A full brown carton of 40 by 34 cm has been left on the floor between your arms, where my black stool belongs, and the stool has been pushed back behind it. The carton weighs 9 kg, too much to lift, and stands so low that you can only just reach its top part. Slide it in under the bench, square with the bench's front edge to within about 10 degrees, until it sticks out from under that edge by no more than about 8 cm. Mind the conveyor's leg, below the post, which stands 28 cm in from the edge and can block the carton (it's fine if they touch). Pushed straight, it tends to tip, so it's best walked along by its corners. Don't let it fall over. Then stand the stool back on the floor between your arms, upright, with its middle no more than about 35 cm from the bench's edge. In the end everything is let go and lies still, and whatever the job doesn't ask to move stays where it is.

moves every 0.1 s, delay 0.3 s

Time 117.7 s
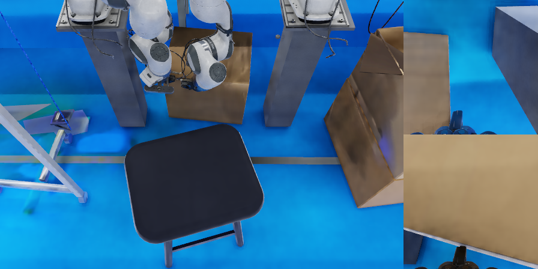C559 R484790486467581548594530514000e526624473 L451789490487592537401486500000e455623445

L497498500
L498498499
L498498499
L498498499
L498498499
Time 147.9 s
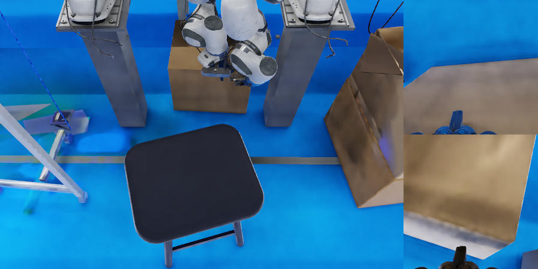C559 R549794494488586550598500522000e538626453 L522790497512599510402510518000e478624487

R507494514 L500503512
R509491516 L501500516
R511489519 L502498520
R513487522 L503496523
R515486526e485491514 L504494527
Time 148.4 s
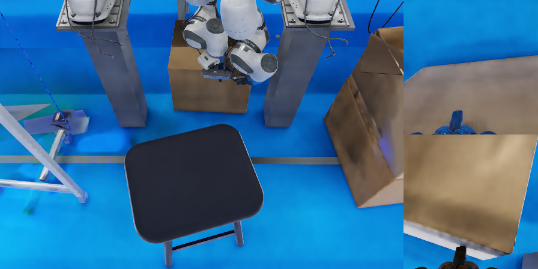C559 R549794496487587548597501524000e538627454 L521792497510599512402507519000e477625486

R518484529503502499500e483490515 L505492530
R520482532504502499500 L506490534
R521481536505503498500 L508488537503499499500
R523479540506503498500 L509486541504499498500
R524478544507503497500 L510484544505500497500
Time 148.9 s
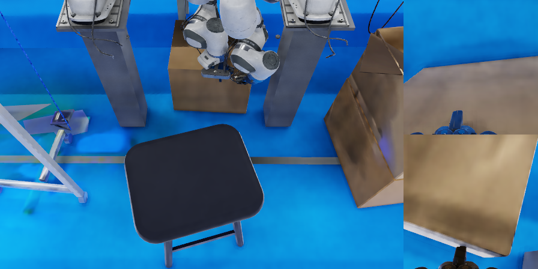C559 R549794496486588546597503525000e537626455 L521792497509599511402507519000e478625488

R525477547508504497500e482490518 L511483547506500496500
R525477551510505496500e481490521 L512481550507499494500
R525476553511506495500 L512480553509499494500
R525476555511505494500 L512479555510499493500
R524475557512505494500 L510479556512499493500
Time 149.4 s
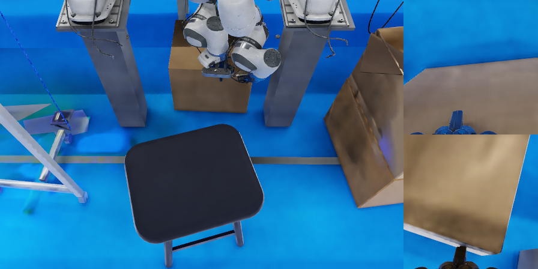C559 R552792496487588546597502523000e536625456 L522791498511599510402509518000e478625489

R500500500500500500500 L500500500500500500500
R500500500 L500500500
R497503495 L497504496
R497503495 L498504496
R497503496 L498503496
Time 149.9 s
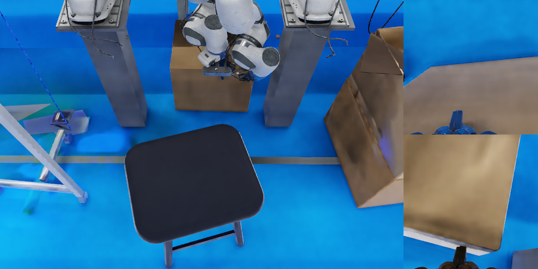C559 R553791498491588547598500519000e534624458 L523790499514598510402512517000e478625487

R498502496 L498503496
R499502497 L498503496
R499501497 L498503496
R494501494 L487503492500499501500
R489501492500499502500 L476503488500499502500
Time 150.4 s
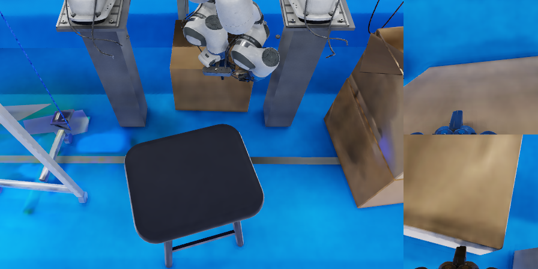C559 R553792498490588547598501519000e534625458 L523790499513599510402511517000e478625488

R481501491500499504500 L462503486501499504500
R474500492501498505500 L452502484502499505500
R474499495502498505500 L456500483502499504500
R469498496502498506500e494495505 L456497485502499503500
R465497497502498506500e493494506 L455495487502499502500
R468496498502498506500 L461494490502499501500
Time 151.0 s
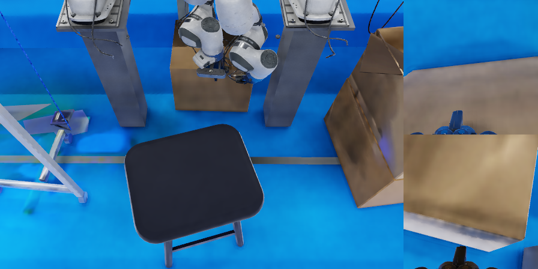C559 R548793495487588545598504520000e535625457 L513792498508599512402506517000e477625485

R464496499502498506500 L459494493502498502500
R460496501502499506500 L458494495503498502500
R463496502502499506500 L464493495502499501500
R459497504502499506500 L461494496502499501500
R457497505503499507500e488498516 L459495497503499502500
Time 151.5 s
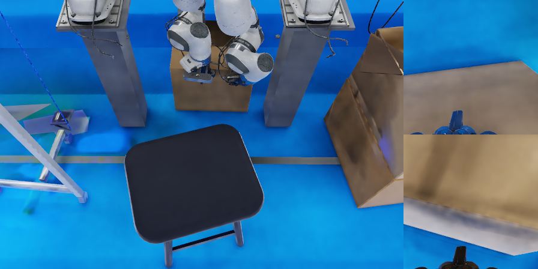C559 R537793493479586546597512523000e534624457 L497794496501599514401499516000e476625479

R461498506503499506500e487498517 L463495498502499501500
R459499509502499506500 L461497498502499501500
R457501511502499506500 L458499499502499501500
R461502511502499506500 L462500499
R462504511501498504500 L464501500
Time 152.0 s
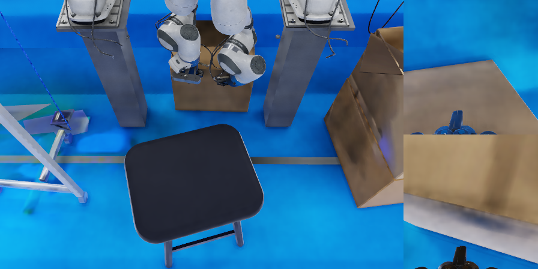C559 R523793493470583546595521525000e533624459 L482794497495598518402492516000e474625474

R465505511e487505526 L467502500
R474504515e486503527 L477500504500499497500
R483502519 L486499507500499497500
R491500520 L494496508500500496500
R495498519 L499494508500500496500
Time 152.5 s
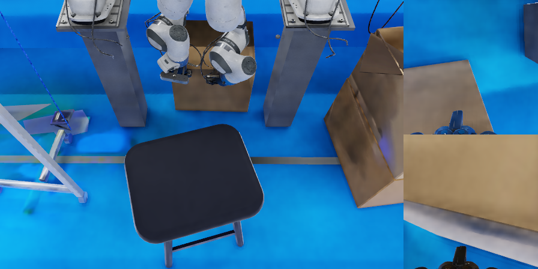C559 R509793495464581546593527526000e531625463 L469795499491598519402488515000e472627471

R495497516 L500493509500500496500
R496497512e491496514 L500494509500500496500
R497497510e492496513 L500494509500500497500
R497497510 L500495509
R497496510 L500495509
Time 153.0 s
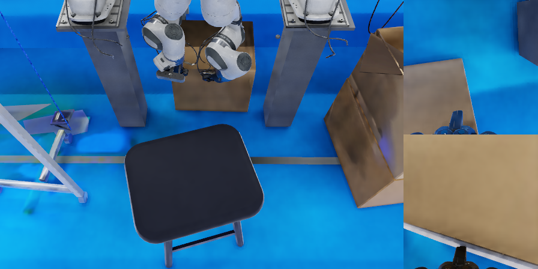C559 R506793500464581546593526527000e529626467 L466795501492598519402489515000e471628471

R498496510 L500495509
R498496510 L500495509
R498496510 L500496508
R499496510 L501497508
R499495510 L501498508
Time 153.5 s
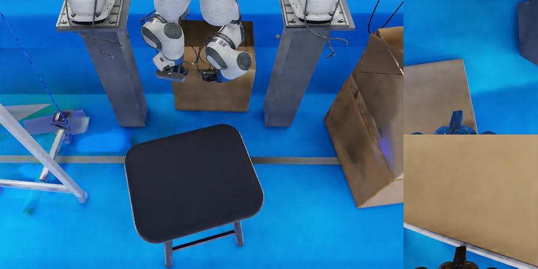C559 R506794500464581545593526527000e528625469 L466794501493598518402490515000e471628471

R499495510 L501498508
R499495510 L501498508
R499495510 L501499508
R499495510 L501499508
R499495510 L501499508
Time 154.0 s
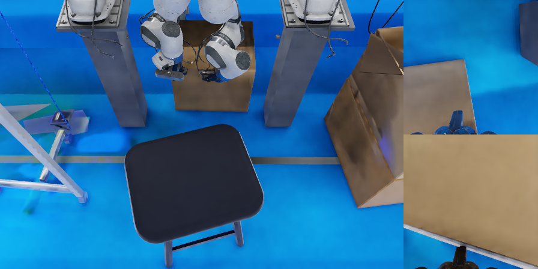C559 R506794500464582545593526526000e527625471 L465793501494598517402491515000e471628470

R499495510 L501499508
R499495510 L501499508
R499495510 L501499508
R499495510 L503499505506499500500
R499495510 L504500502510499500500
R499495510 L505500499512499501500
R499495510 L506501498512500501500
R499495510 L507501496512500501500
R499495510 L508501493511499501500
R499495510 L509502491511499501500
R499495510 L509502490510499501500
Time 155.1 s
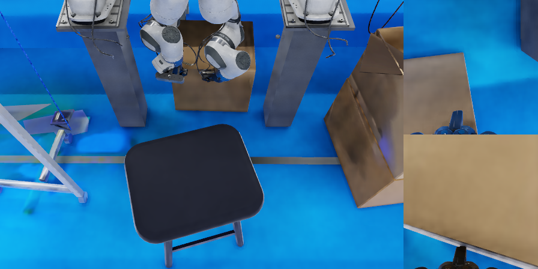C559 R506794500464582545593526526000e527625471 L466793501494597525401490513000e467628464

R499495510 L507502489507500500500
R499495510 L505502489504500500500
R499495510 L501503489
R499495510 L499504489
R499495510 L499504489
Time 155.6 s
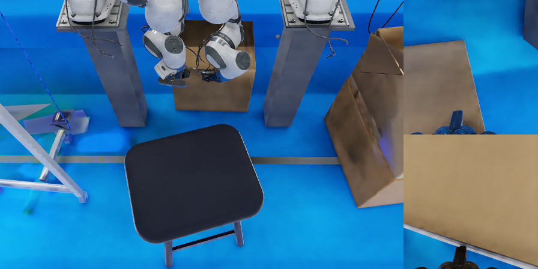C559 R506794500464582545593526526000e527625471 L468793501493593535401489511000e462628455

R499495510 L499504489
R499495510 L499504490
R499495510 L499503490
R499495510 L498503491
R499495510 L498502494
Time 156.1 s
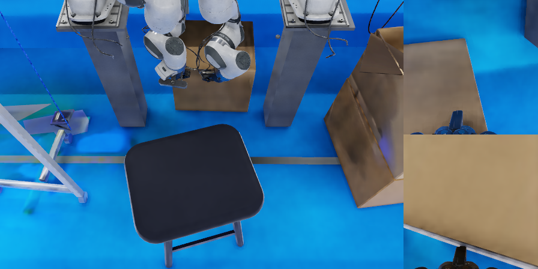C559 R506794500464582545593526526000e527625471 L468793501493593537401488510000e461628454

R499495510 L497502496
R499495510 L497502498
R499495510 L497502499
R499495510 L498501500
R499495510
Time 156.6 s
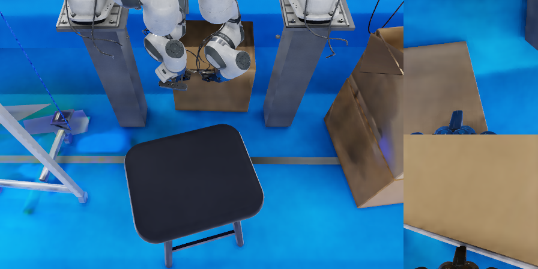C559 R506794500464582545593526526000e527625471 L469794498493593537401488511000e460628453

R499495510
R499495510
R499495510
R497496505500501499500 L501500500
R496497502498501499500
R494498499496501498500 L501500501
R494499496495501498500 L501500501
R494500493494502497500e491495515 L501499501
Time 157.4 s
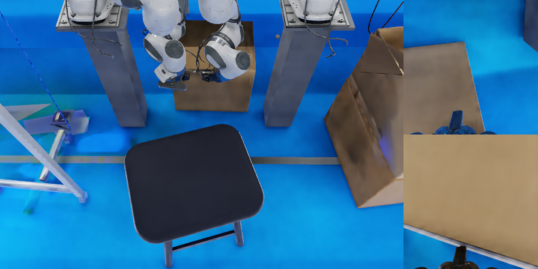C559 R506794500465582545593526526000e527625471 L468794499493593537401488511000e460628453

R495500493494502498500e493496514
R496501490488503496500 L502499501
R498502487482504494500 L502498501
R499502487479505493500 L502498502
R501502487478506493500 L502497502
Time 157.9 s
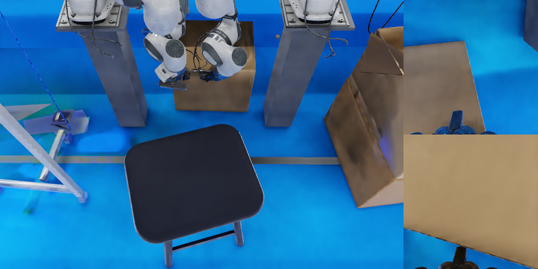C559 R504793500467585541594526523000e524624476 L468794499492593537401488510000e460628454

R502501487484505495500 L502497502
R503501487490503496500 L502497501
R503501487495502497500 L502497501
R503501487497501498500e501501497 L501497501
R504501487e501501495 L501497501
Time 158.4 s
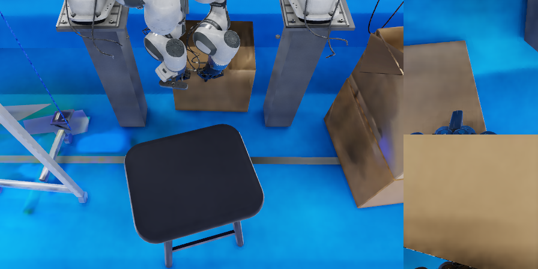C559 R503794499473593524596524514000e520622489 L468794500492593537401488509000e461628454

R504501487 L501497501
R503501488 L500497501
R502501491 L500497501
R501501494 L500498501
R500501497 L501498501
